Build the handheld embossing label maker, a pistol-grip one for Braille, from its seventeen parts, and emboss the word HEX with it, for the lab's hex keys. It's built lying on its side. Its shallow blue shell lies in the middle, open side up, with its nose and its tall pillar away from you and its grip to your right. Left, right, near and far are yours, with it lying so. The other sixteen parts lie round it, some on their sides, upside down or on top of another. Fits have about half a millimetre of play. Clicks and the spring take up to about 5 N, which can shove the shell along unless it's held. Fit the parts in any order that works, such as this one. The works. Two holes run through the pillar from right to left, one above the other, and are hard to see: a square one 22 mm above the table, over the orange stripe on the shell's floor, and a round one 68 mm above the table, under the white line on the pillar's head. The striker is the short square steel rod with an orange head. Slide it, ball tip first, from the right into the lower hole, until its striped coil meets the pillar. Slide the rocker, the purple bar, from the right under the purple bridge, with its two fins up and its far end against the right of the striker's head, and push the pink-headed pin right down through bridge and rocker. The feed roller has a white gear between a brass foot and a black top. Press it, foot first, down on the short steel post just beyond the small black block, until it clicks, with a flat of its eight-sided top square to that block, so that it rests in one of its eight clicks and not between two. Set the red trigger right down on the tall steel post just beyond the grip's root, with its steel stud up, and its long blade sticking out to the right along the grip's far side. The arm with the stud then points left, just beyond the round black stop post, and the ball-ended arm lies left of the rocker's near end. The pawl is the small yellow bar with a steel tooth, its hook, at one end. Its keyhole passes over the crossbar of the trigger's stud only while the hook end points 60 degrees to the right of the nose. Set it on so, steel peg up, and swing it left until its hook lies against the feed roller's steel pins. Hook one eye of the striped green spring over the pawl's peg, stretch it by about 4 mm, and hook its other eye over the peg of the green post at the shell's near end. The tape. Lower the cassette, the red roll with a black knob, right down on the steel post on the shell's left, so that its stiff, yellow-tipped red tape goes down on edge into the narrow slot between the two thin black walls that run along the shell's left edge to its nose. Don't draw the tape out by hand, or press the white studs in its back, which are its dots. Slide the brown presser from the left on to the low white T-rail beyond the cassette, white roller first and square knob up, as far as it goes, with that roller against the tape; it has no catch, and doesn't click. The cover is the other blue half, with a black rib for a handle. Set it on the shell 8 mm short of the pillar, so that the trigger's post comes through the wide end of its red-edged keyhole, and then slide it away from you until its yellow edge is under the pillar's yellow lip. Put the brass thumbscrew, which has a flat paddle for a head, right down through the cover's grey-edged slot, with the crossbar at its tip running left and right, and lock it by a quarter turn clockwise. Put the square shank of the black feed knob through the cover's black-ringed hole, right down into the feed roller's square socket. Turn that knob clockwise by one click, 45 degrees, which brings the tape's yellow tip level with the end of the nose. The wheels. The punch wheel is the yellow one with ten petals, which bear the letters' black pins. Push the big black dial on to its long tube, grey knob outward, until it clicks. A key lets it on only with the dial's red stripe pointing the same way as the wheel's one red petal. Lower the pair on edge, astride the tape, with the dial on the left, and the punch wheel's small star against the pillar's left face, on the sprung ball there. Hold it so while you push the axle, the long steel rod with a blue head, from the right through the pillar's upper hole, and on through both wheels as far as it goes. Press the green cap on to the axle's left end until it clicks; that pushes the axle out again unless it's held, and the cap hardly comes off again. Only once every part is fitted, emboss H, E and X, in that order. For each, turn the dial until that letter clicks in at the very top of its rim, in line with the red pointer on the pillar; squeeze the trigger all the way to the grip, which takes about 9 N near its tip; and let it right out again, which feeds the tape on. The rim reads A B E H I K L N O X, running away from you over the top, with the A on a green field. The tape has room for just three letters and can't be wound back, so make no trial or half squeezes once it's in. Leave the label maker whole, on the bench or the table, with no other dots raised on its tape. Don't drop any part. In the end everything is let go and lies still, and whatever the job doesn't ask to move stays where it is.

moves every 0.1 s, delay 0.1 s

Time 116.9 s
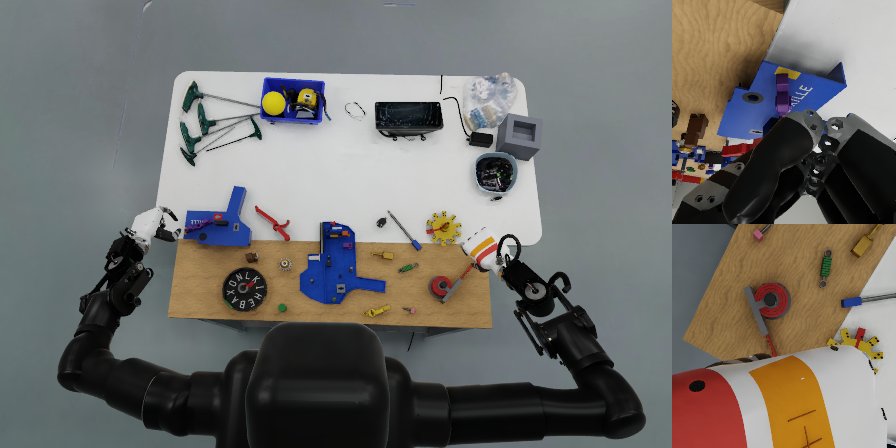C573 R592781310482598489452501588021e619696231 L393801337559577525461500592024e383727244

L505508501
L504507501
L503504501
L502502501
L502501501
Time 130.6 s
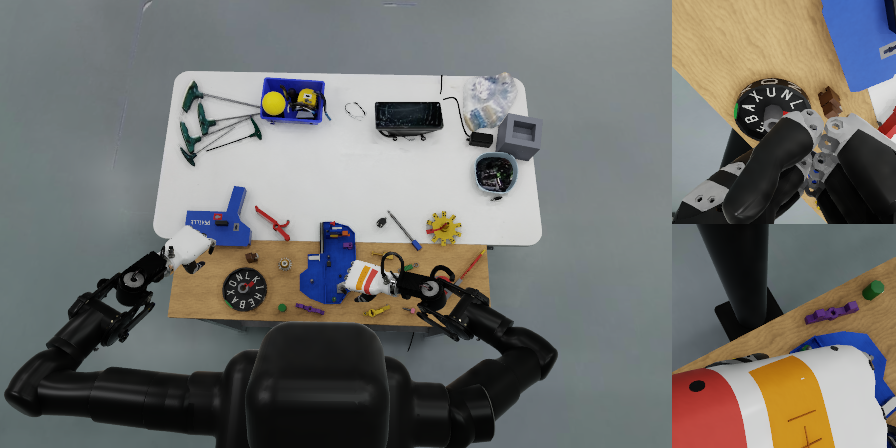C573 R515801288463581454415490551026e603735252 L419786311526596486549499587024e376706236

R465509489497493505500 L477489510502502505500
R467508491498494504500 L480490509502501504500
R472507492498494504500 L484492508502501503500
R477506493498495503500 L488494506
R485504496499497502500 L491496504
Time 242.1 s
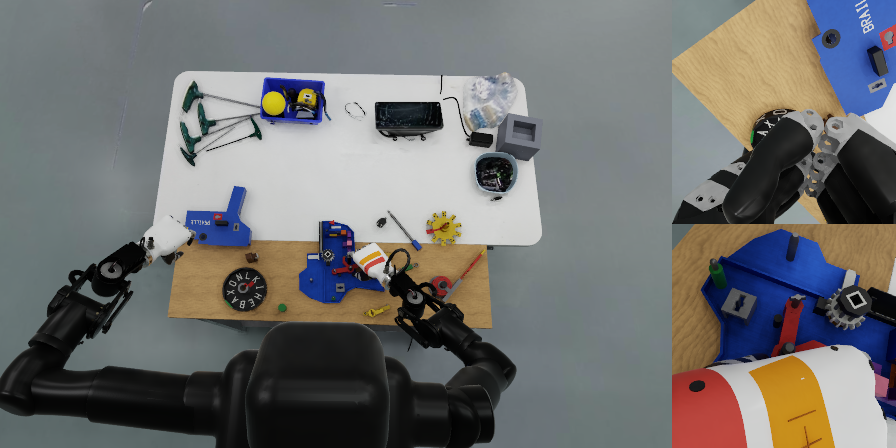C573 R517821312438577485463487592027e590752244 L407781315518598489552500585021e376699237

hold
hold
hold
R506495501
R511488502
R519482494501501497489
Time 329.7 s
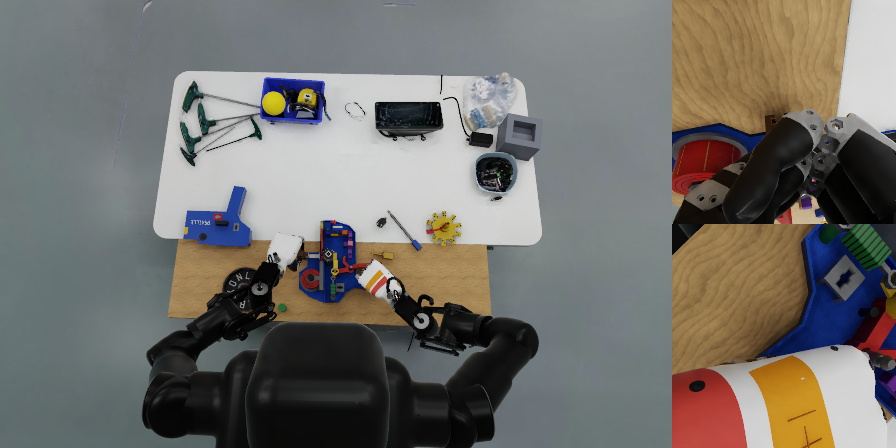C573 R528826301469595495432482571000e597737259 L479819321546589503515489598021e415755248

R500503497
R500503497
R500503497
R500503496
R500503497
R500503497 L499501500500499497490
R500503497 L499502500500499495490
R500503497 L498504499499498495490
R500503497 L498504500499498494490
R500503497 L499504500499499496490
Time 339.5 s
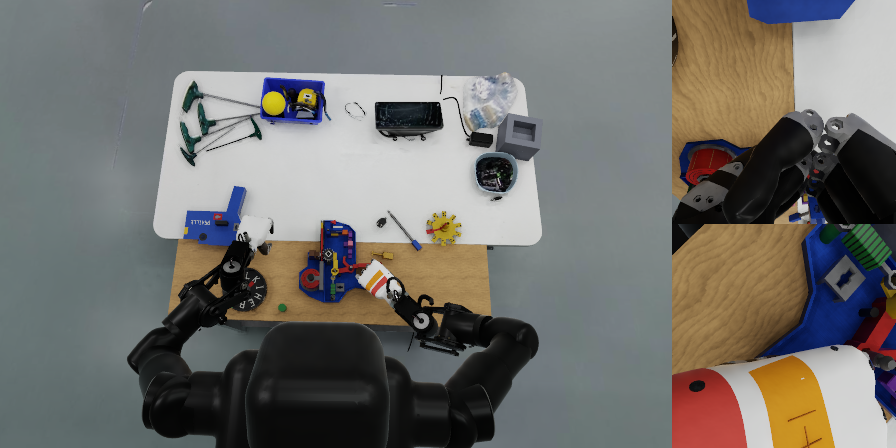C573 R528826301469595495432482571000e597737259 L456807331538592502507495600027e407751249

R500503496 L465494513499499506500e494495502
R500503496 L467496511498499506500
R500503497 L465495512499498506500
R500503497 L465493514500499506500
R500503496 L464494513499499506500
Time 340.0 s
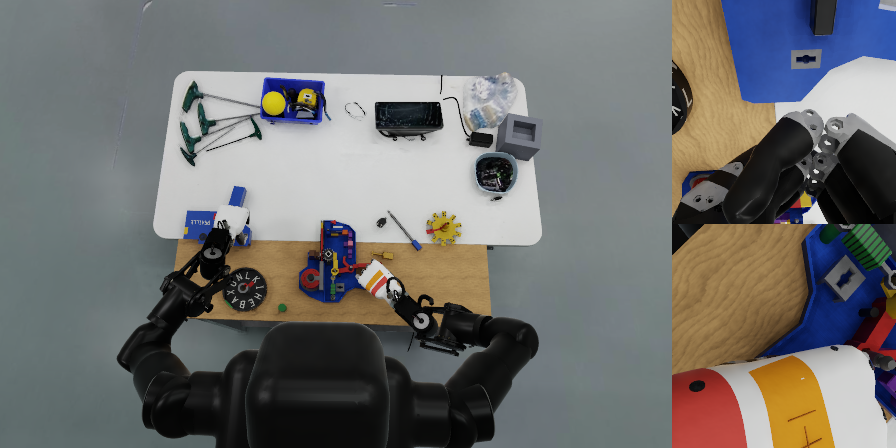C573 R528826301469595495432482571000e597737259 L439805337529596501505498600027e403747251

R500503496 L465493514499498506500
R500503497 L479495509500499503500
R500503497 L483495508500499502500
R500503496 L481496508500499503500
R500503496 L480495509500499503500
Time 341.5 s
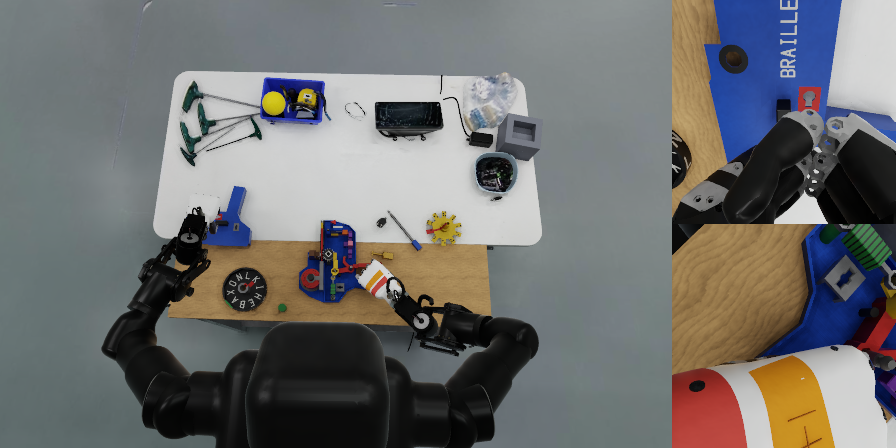C573 R528826301469595495432482571000e597737259 L419806344517598499502500600027e397740256

R500503496 L503501501
R500503496 L503500501
R500503497 L502500501
R500503497 L502500501
R500503496 L502500501
R500503496 L502500501
R500503497
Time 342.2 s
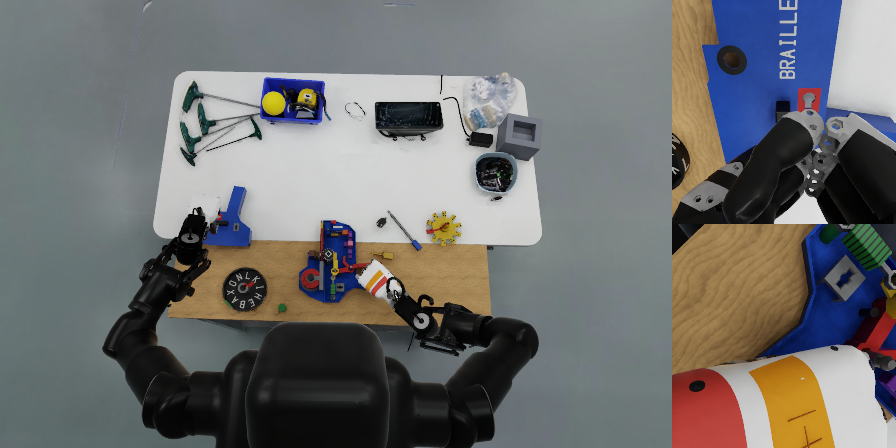C573 R528826301469595495432482571000e597737259 L419806344518598500502500600027e398740256

R500503497
R500503496
R500503496
R500503497 L500505500
R500503497 L501511499
R500503496 L501515499
R500503496 L501514498
R500503497 L501512498
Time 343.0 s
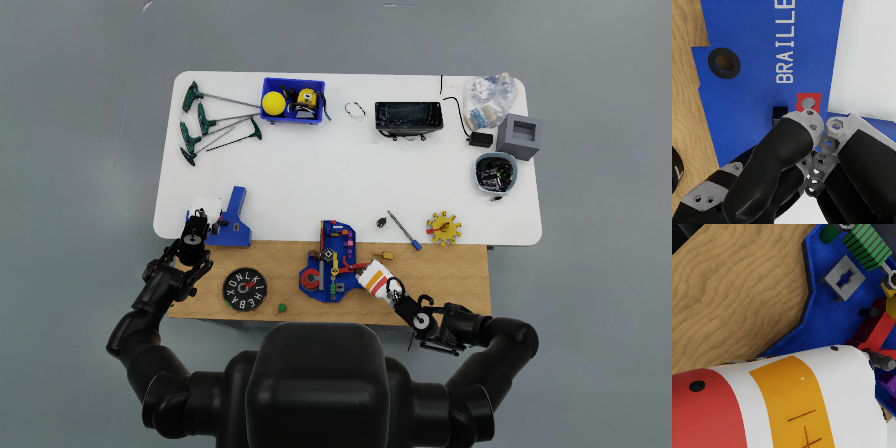C573 R528826301469595495432482571000e597737259 L419810344518598500502499600027e399741257

R500503497 L501510498
R500503496 L501509498e501498504
R500503496 L500508498e500497504
R500503497 L496502502
R500503497 L496503501
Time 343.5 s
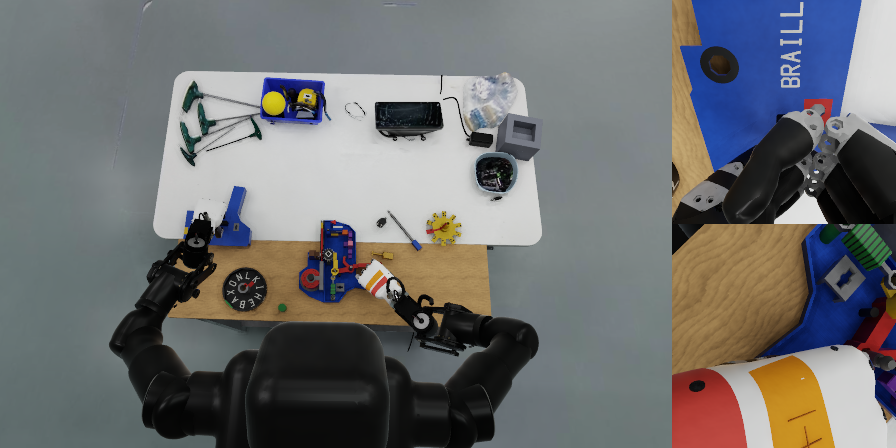C573 R528826301469595495432482571000e597737259 L420815343518598499502500600027e400741257

R500503496 L498506500
R500503496 L500504500
R500503497
R500503497
R500503496 L500500500499500501477
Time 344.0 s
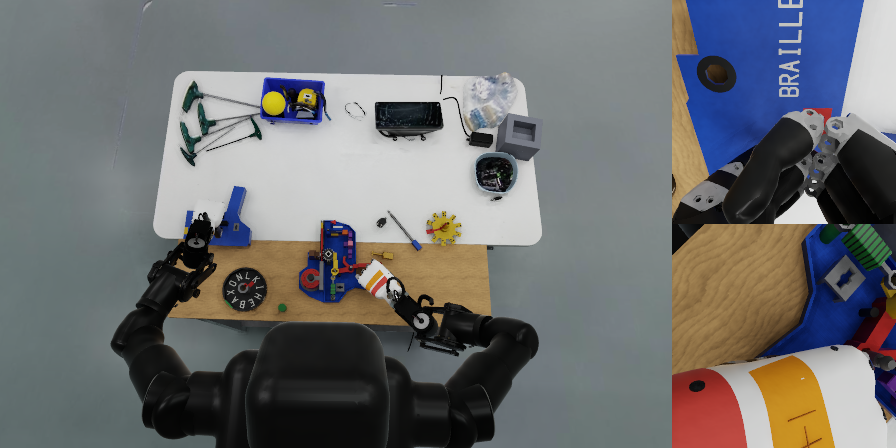C573 R528826301469595495432482571000e597737259 L420816344518598500502500600027e401742258

R500503496 L500500500499500501477
R500503497 L500500500500500500493
R500503497 L499501500500500500493
R500503496 L499501499500500500493
R500503496
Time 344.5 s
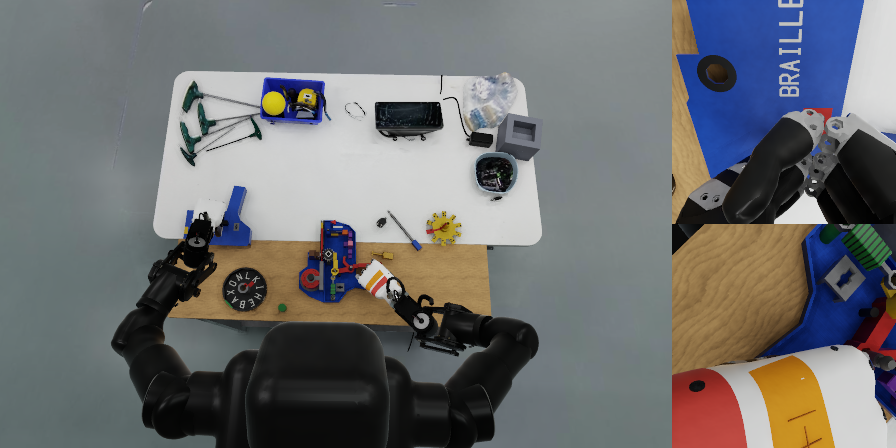C573 R528826301469595495432482571000e597736259 L420816344517598499502500600013e401741258

R500503497
R500503497
R500503496
R500503497
R500503497
R500503496
R500503496
R495496501 L500491500
R489490504 L500481500
R496473506 L506466499501502500493
R507459508500501500500 L511457496501504499493
R530460510500504498500 L519452493502507498493
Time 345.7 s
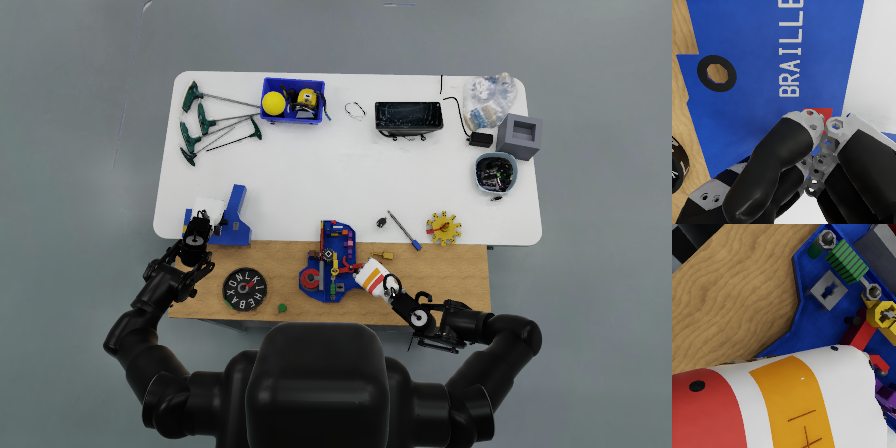C573 R527820301470595492432485571000e599733260 L422807342518598498504501600013e397739257

R542465510500505497500 L522452490502509498493
R543474509499505497500 L521459490502509499493
R536478509500504498500 L517465492502507499493
R533480508500503498500 L517468493502507499493
R520487506 L510479497501504499493
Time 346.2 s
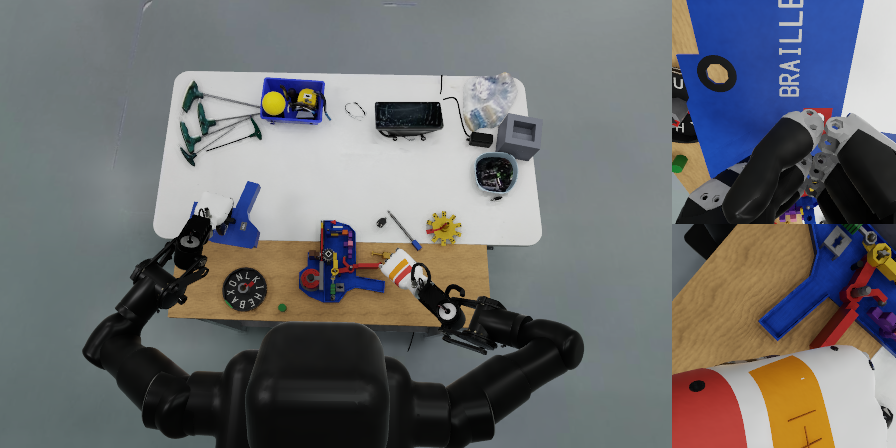C573 R545806304474596492436489576000e610717255 L432787337521598497517499598013e391734254

R521487506500503499500 L511478497501505499493
R526484505499503499500 L516473494502506499493
R533480509500504497500 L521467493503508499493
R520486507501502498500 L513479496502505499493
R520486506500502499500 L516484495502506499493
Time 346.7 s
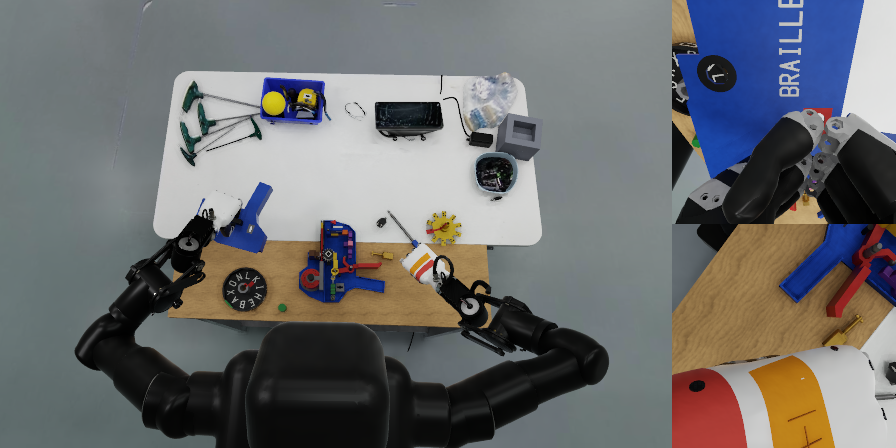C573 R557799306476597491440493580000e615707250 L439776333523597496527497596013e390731255

R526484505499503499500 L523485490502509499493
R534480508500504497500 L529482487502512498493e496489506
R521487506501502498500 L519488492501507499493e496488505
R521487507501502499500 L517491495503507499493
R526484506499503499500 L525494491503510499493
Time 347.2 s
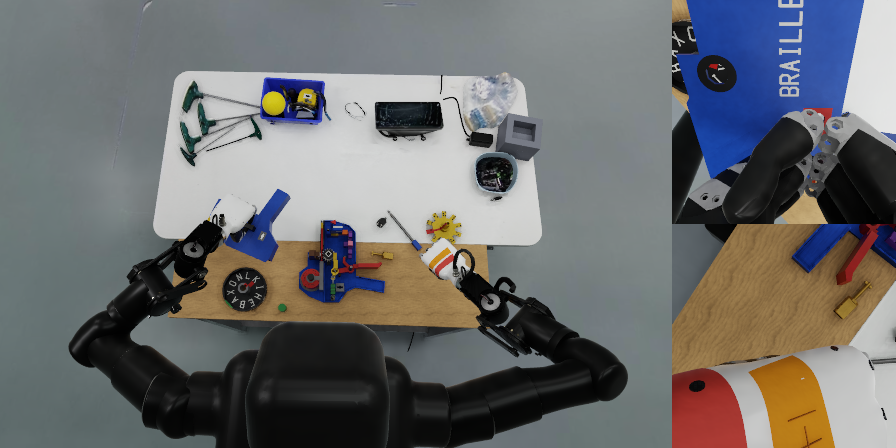C573 R569793307478597490443495582000e617700244 L449771328524597495540495592013e388728256

R534480508500504497500 L531496485502513498493
R521486506501502498500 L521496492501508498493
R520488506500502498500 L523496492501509498493
R523486506499503498500 L530497488502513499493e503494511
R526484507501503498500 L532496487502513498493e503494511
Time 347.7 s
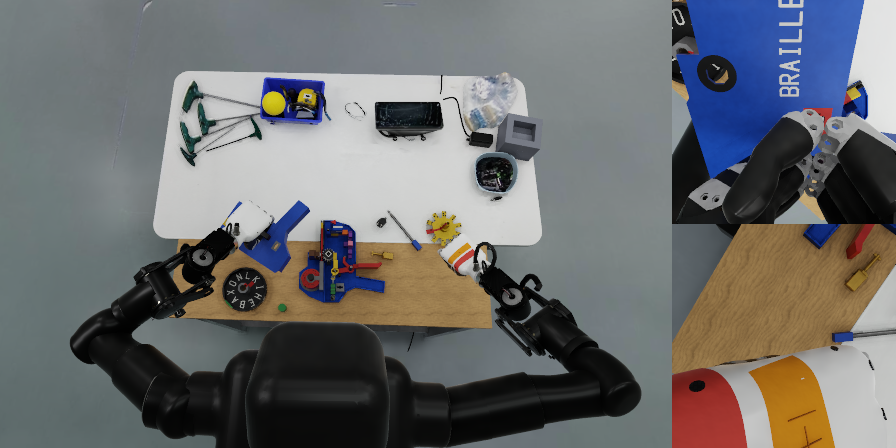C573 R581787309480597489447499585000e618694239 L460771322524597491556493583013e389727258

R521487505501502499500 L530493491503513499493
R518489505500502499500 L533495488503515499493
R514491505 L531495489502513498493
R511492505501501499500 L531495491502513499493
R510492504500502499500 L534496489502516500493
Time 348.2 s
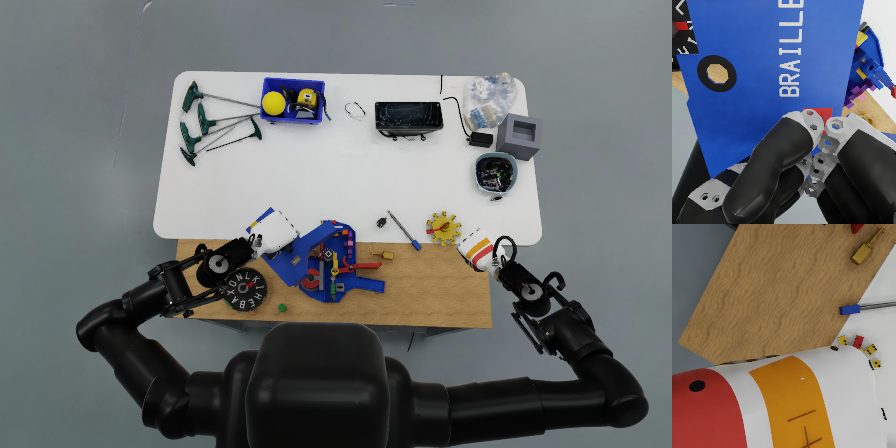C573 R590782310481598489450500587000e618691236 L474771315523597488573491568013e392726263

R508494503 L527495492501512499493
R504496503 L527495494502512500493
R501498502 L533497492502517501493
R499498502 L526494495501512500493e513493518
R499498502 L524496498502511500493
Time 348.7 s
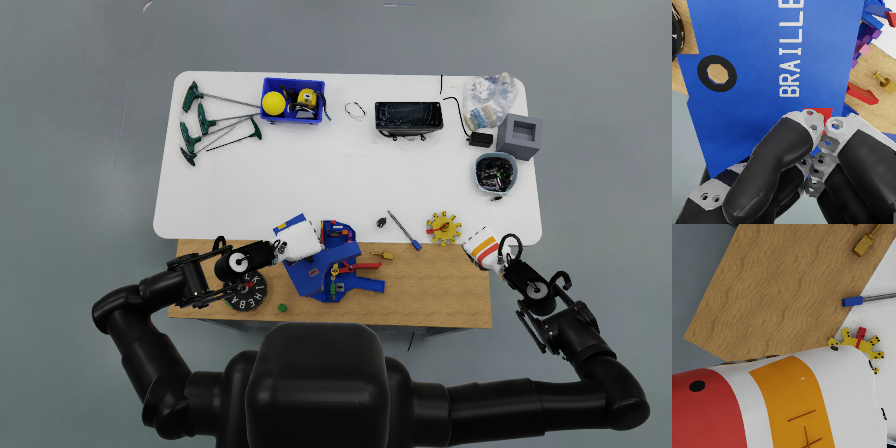C573 R592781311482598488452501588000e618690235 L488771310518597484588492548013e399726271

R500498502 L529502496502516501493
L532512494502518502493
L529519497502516502493
L523517497501512501493
L520519499501510501493
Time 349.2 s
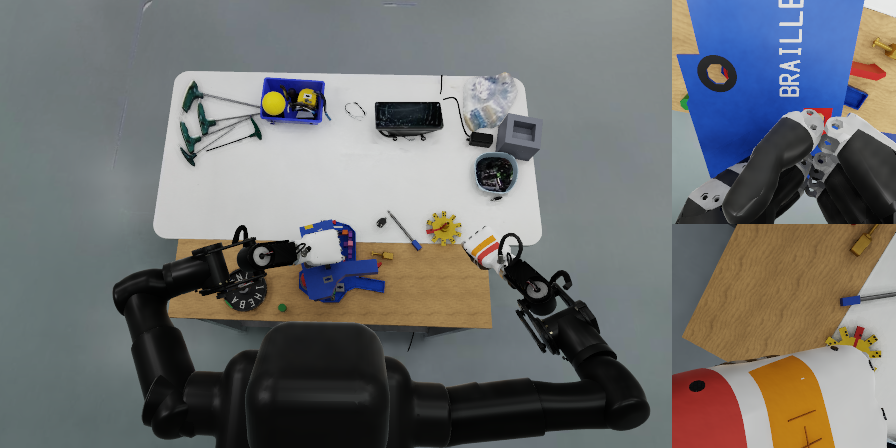C573 R592780311482598489452501587000e618690235 L499778307509598482597495524013e408724279

L518526499501511502493e522494514
L518530498501512502493e525493516
L518524503502510501493
L516521501501508502493
L513519499500507502493
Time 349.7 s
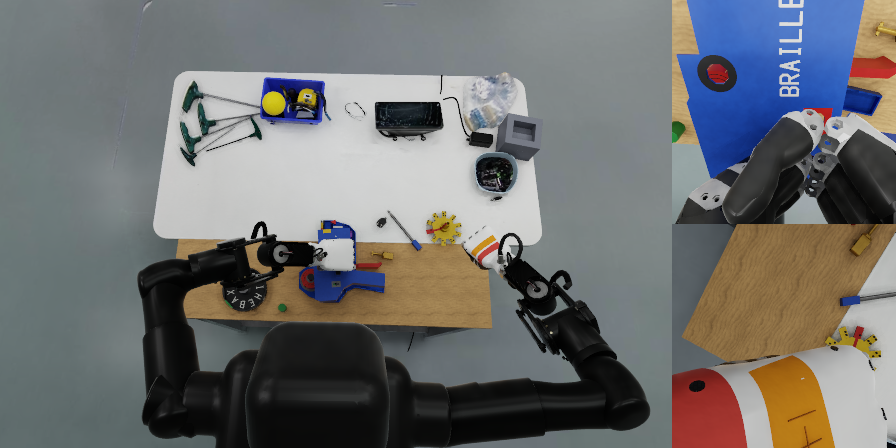C573 R592780311482598489452501587000e618690235 L506793307502598482600499507013e418724285

L510511499501505500493e516491509
L506509500e511489508
L505505506
L504507503501501500493
L504507500
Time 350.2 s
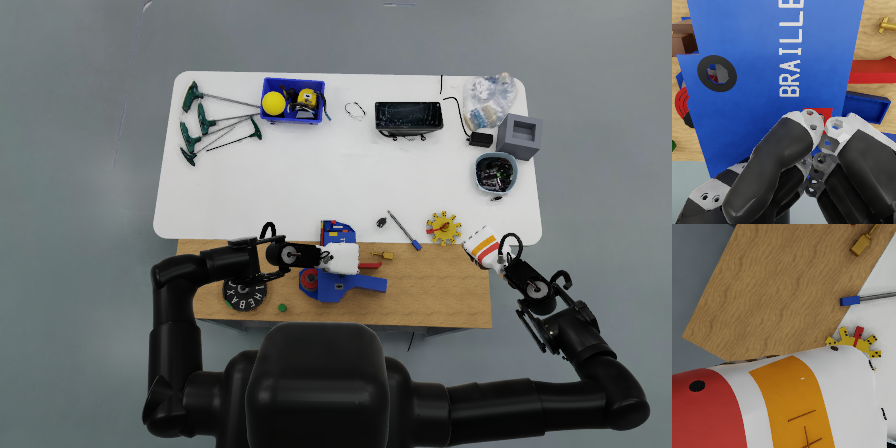C573 R592780311482598489452501587000e618690235 L508800307500598482600500501013e424723287

L503505499e507494504
L502504499e507493505
L504500504
L504503503
L503505501
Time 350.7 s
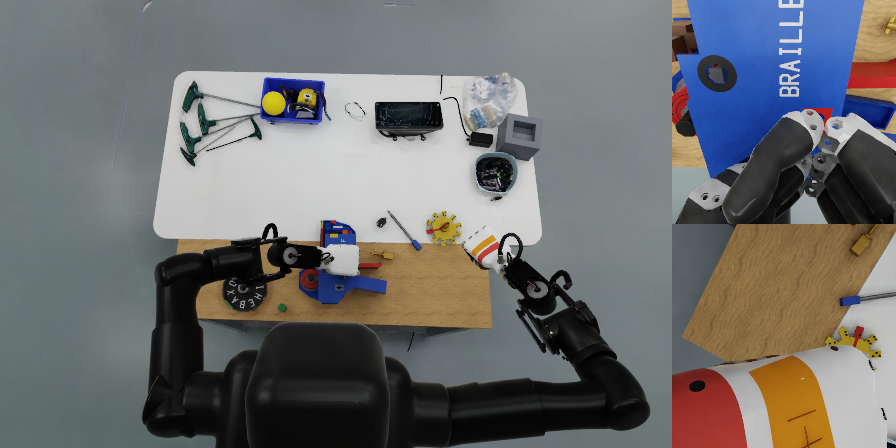C573 R592780311482598489452501587000e618690235 L509803306500598482600501501013e426722288

L502503500
L502501499
L502499499e503495503
L502499499e503495503
L504496503
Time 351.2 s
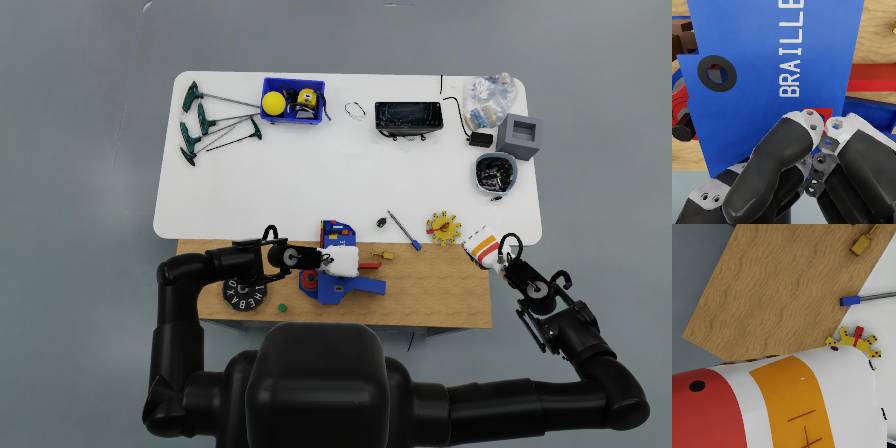C573 R592780311482598489452501587000e618690235 L508805306499598482600501501013e427722288

L504497501
hold
hold
hold
hold
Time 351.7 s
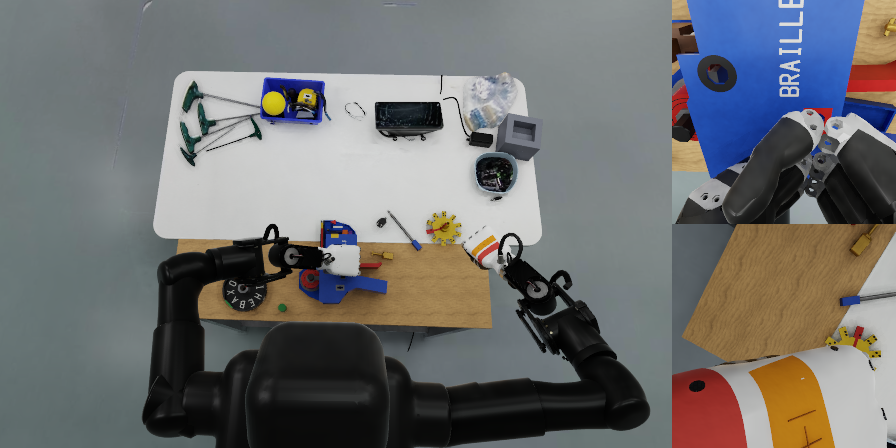C573 R592780311482598489452501587000e618690235 L509804306500598482600500501013e427722288

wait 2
L500499501
L501499502
L501502501
L500505501
L499507500
L499506499
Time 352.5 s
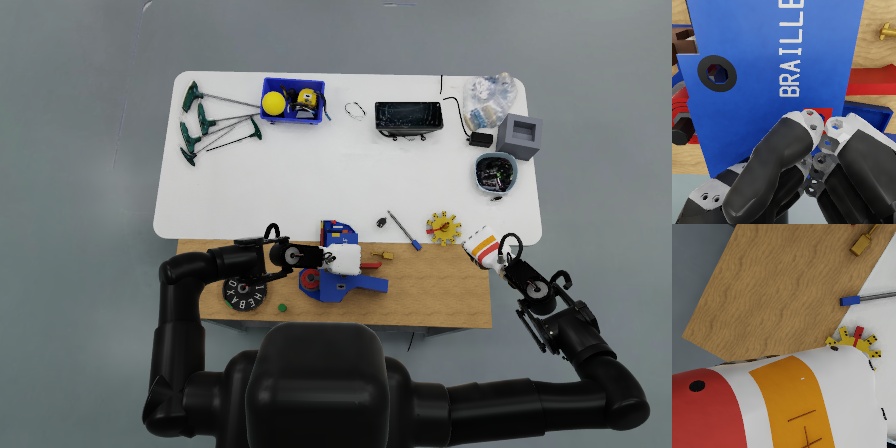C573 R592780311482598489452501587000e618690235 L510805307500599483600500501013e428722288

L500506498
L499507498
L499508498
L499506499
L499506499
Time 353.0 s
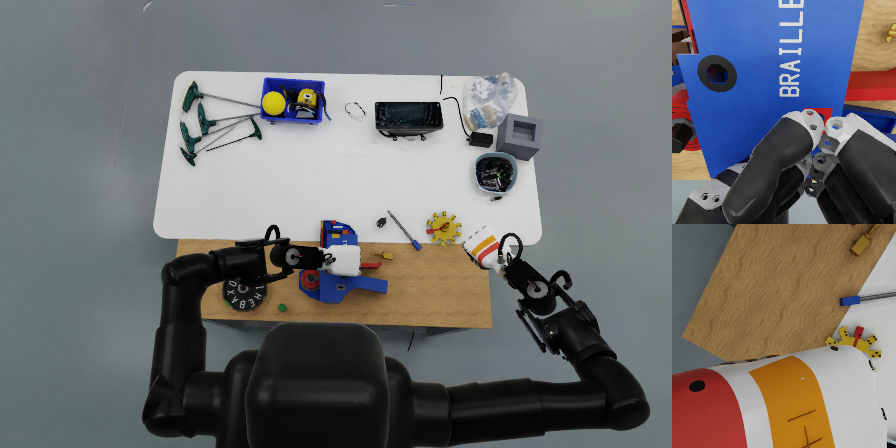C573 R592780311482598489452501587000e618690235 L510808307500599483600500501013e429723288

L498507499e503499501
L498508499e503499501
L500503502
L500503501
L500503500
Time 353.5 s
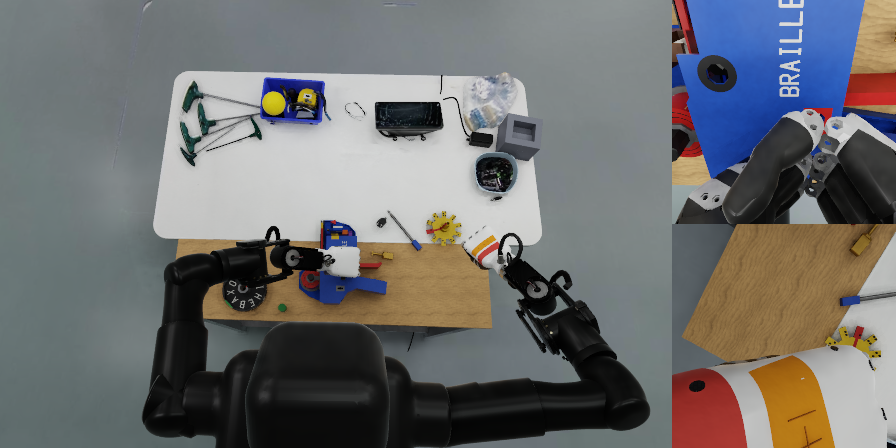C573 R592780311482598489452501587000e618690235 L510810307500598483600500500013e430724288

L499504500
L499505500
L499505500
L499505498
L499505499
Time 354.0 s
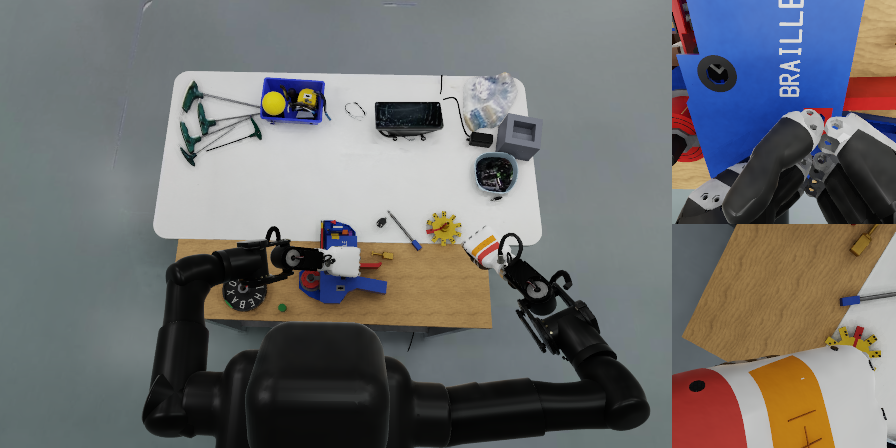C573 R592780311482598489452501587000e618690235 L510811307500598483600500501013e431725288

L499506499
L500505499
L500504499
L499503499
L499502499
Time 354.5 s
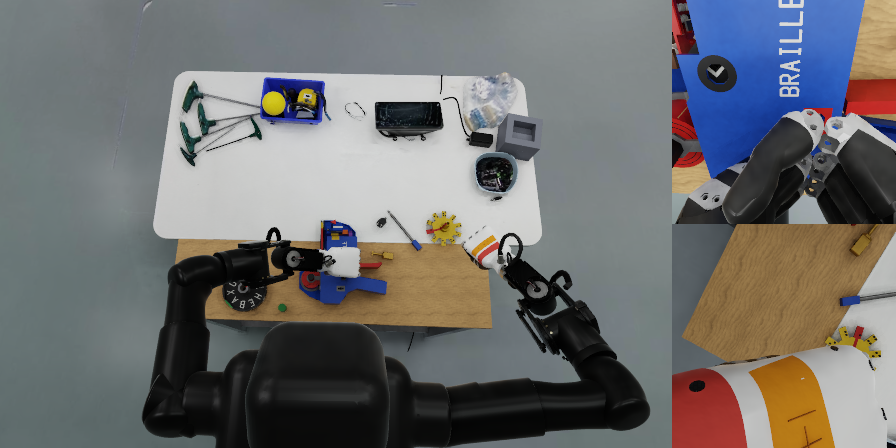C573 R592780311482598489452501587000e618690235 L510813307500599483600500501013e431726287

L498502499
L498502499
L498502499
L498502499
L498502500
L499502500
L499502500
L499501501
L498501502
L498501504
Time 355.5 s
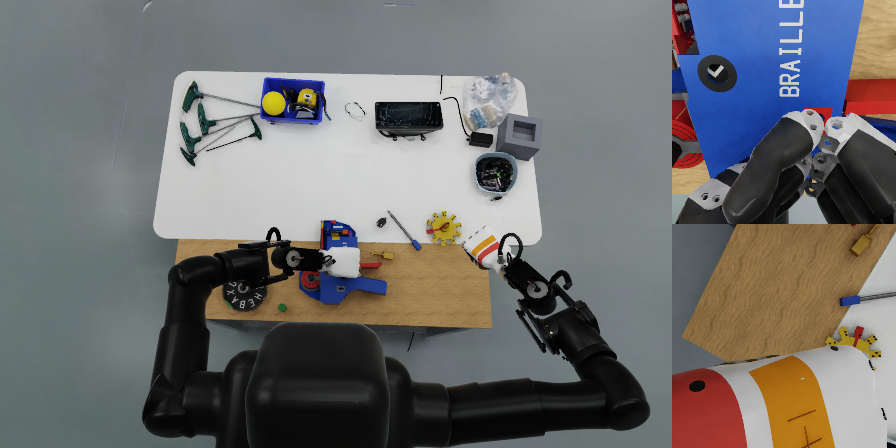C573 R592780311482598489452501587000e618690235 L510813307500598483600500500013e432726287

L498500505
L498500506
L498500506
L498499507
L498499508501498500493
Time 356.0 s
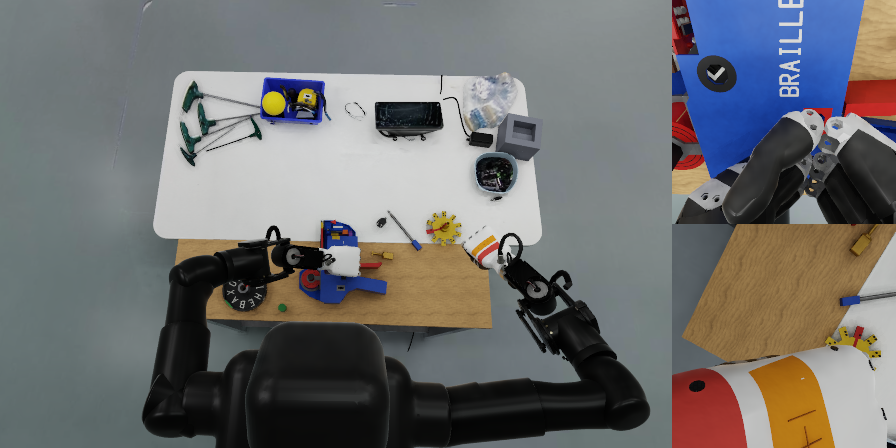C573 R592780311482598489452501587000e618690235 L510813308500598482600500500013e432726287

L498499508
L498499506
L498499506
L499499506
L499499505
L499499504
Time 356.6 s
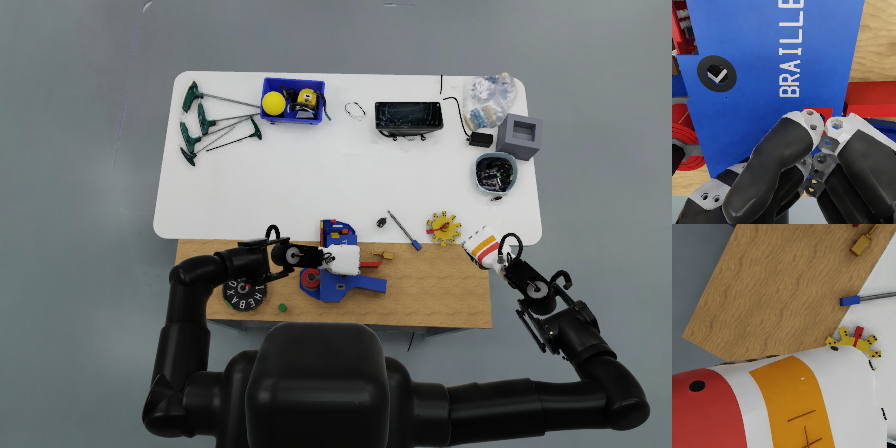C573 R592780311482598489452501587000e618690235 L510813309500598482600500501013e432726287

L499499503
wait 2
L500500501
L500500502
L500499503
L500499503
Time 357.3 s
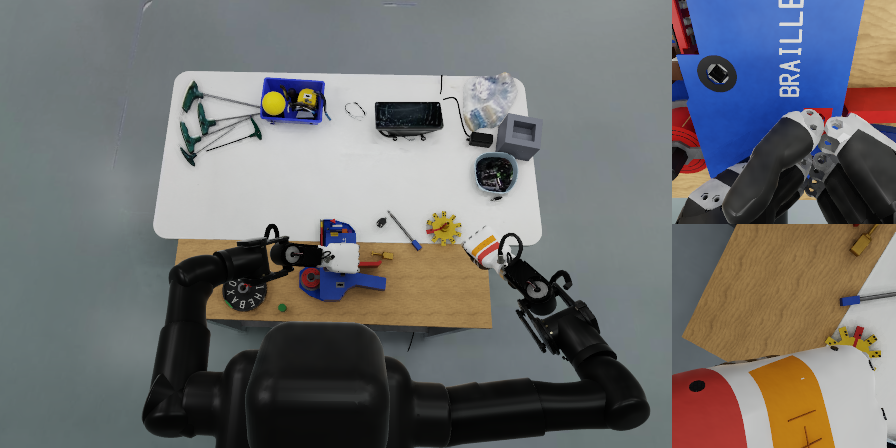C573 R592780311482598489452501587000e618690235 L509813310501598482600500502013e432726287

L500499503
L501499503
L501499502
L502499502
L502499501
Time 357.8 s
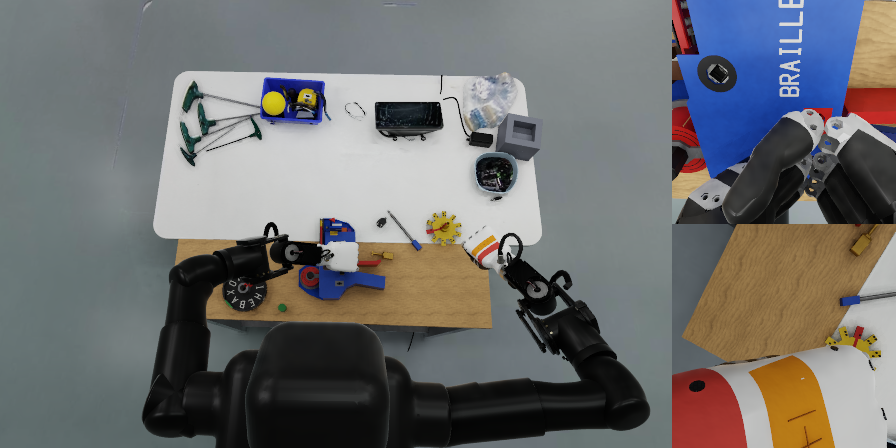C573 R592780311482598489452501587000e618690235 L509813311500598482600500502013e432726288

hold
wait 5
L501500500500500499518
L501500500500500499518
L501500499499500500512
L498502498499500501505
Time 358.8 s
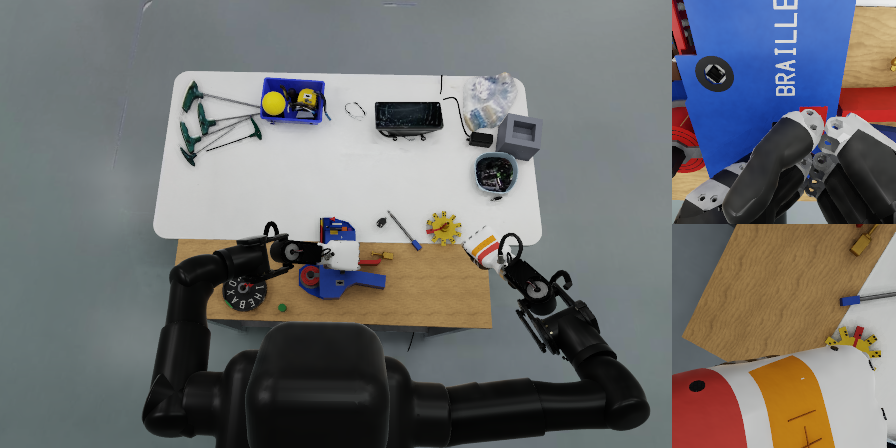C573 R592780311482598489452501587000e618690235 L510812312501598483600499502018e432726288

L499501498
hold
hold
R493505502501501499538 L498491500
R486510504501502498538 L498482501
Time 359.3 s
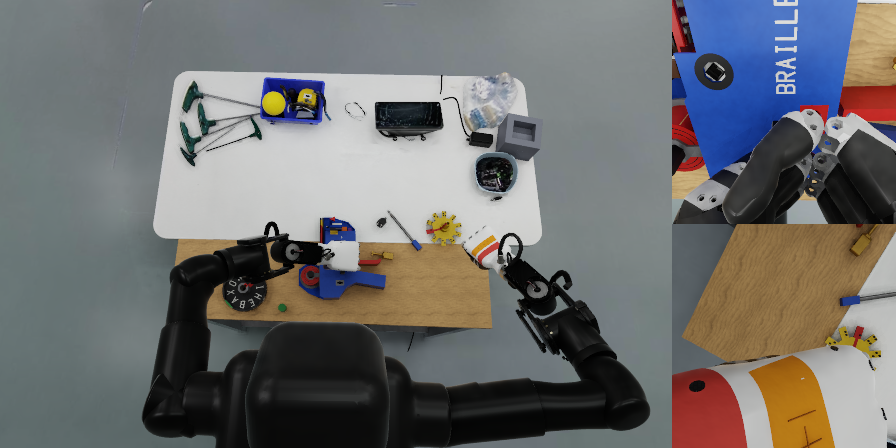C573 R592780312482598490452501588005e618691236 L509812311501598482600500501019e432725288

R474518503500502497525 L487476505501496500500
R469521505501503496506 L475477506501493501500
R472518503500502497500 L474482505500494501500
R473518503500501497500 L471487505500492500500
R472520506501502496500 L466490504500490500500
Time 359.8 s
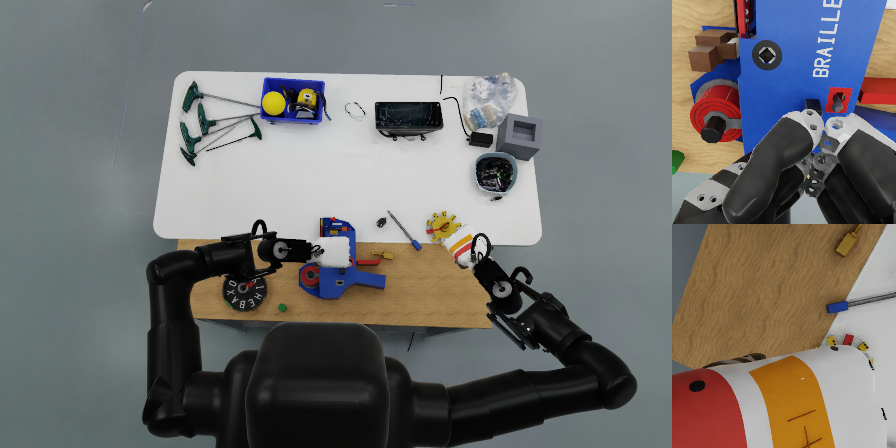C573 R582787315488599493458501591031e617697243 L502803311501598482600500509019e422718288

R467522505500503497500 L461492504500489500500
R478514502 L474495502500493500500
R478514502500501498500 L473495502499493500500
R476518505501503496500 L468493501499491500500
R467522505501502497500 L461493503500489500500
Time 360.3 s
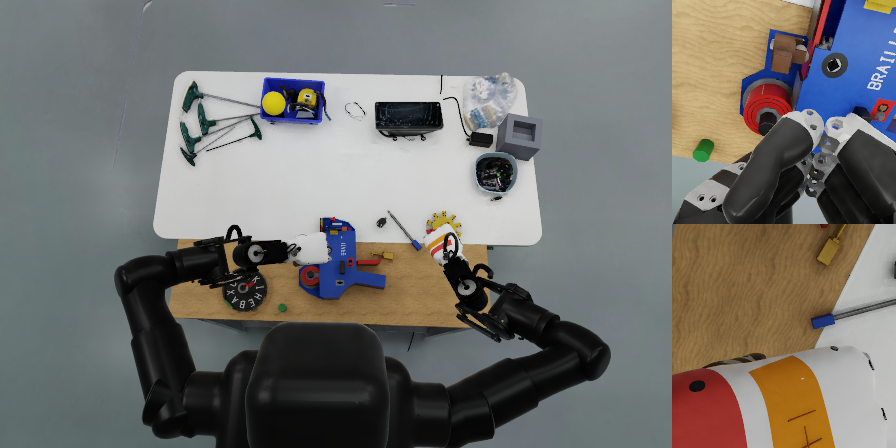C573 R571795319495600495463502593031e613706254 L487799312504598482597500523019e409714284

R478515502 L474496502500493500500
R479514501500501498500 L474495502499493500500
R477518505501504496500e482532513 L469492501499491500500
R468521505500503496500e478560495 L461492502500489500500
R478516500 L474495501500493500500e482497483
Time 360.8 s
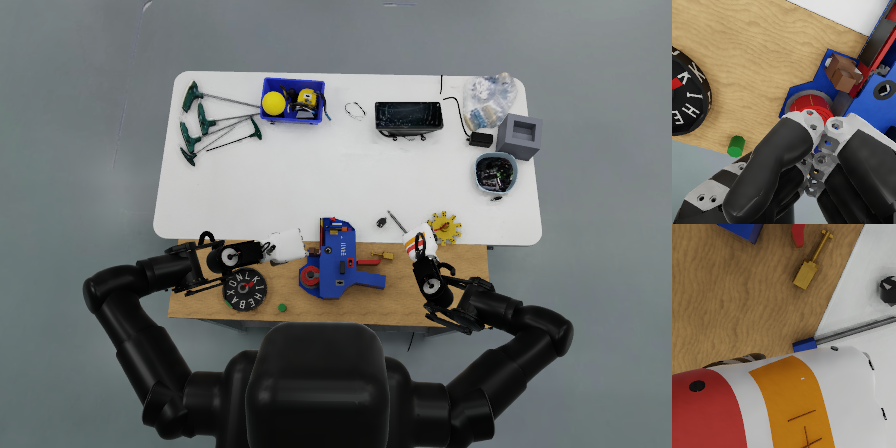C573 R560803323502600499467502594031e605720261 L472795313507598483593500537019e398710277

R483517496498503500500 L474495501500493500500e483497483
R483514502500503498500 L468496498499491500500
R478516501500503499500 L461494501499489500500
R485513498 L474495502499493500500
R489511498 L474495501500493500500
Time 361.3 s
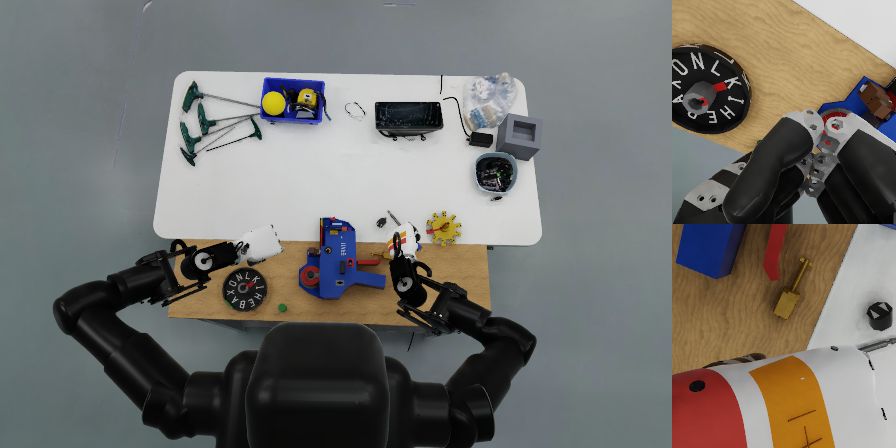C573 R551809324505600499471503596031e596740257 L458792314509598483587500549019e389706268

R492510500500501499500e487516493 L470493500500491500500
R490511499e485519492 L462492501499489500500
R491510496 L475494502500493500500
R495507497 L474495501500493500500
R496507498 L470493500500492499500
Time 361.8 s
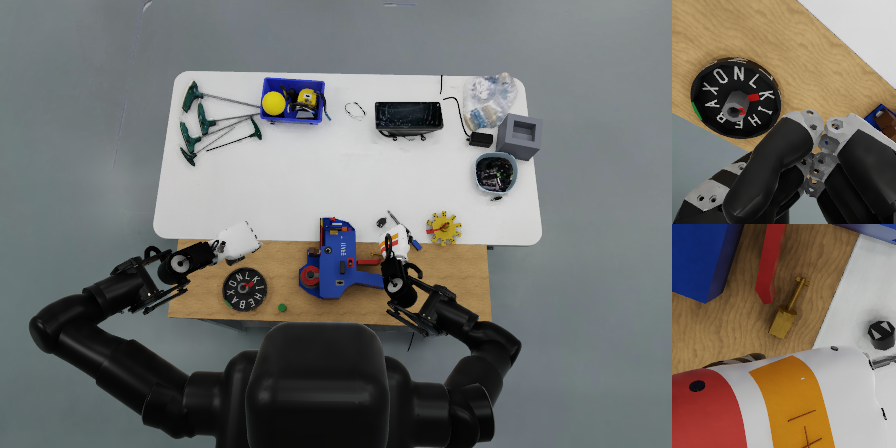C573 R548813324506600499472503596031e591746255 L445789314512598484580500560019e383701261

R495508497 L462492501499490500500
R496506497 L474495501499493500500
R498503498 L474494502500493500500
R499501499 L469493501500491500500
R498501499e497505495 L461492502500489501500
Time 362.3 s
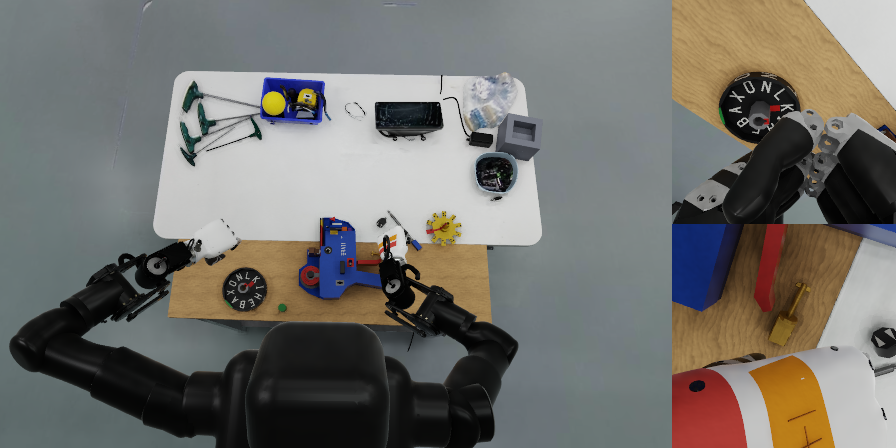C573 R547815324506600499472503596031e590747255 L431786315515598485571500570019e380697253

R498501499e497505495 L474495501500493500500
R499502498 L476495501500494500500
L475494500500493500500
L473494501500492501500
L481496500500495500500
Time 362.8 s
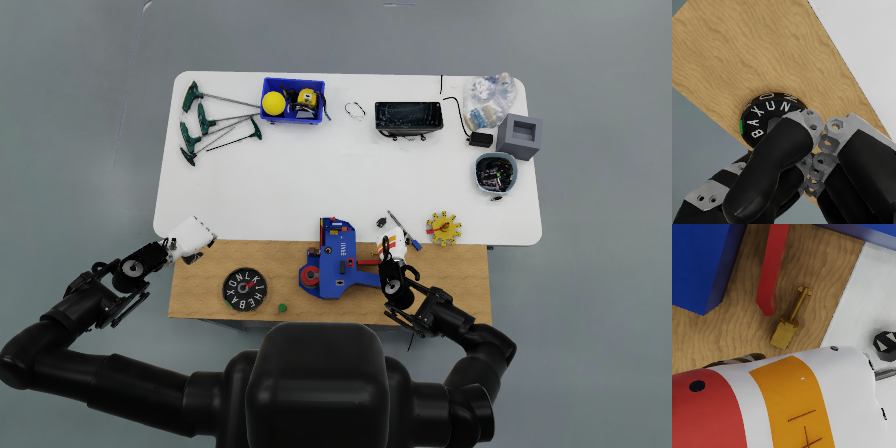C573 R546816323505600498472503596031e589748254 L418783315516598487561500579019e378693247

L485497500500496500500
L486497500500496500500
L487497500500497500500
L489498501500497500500
L492499501
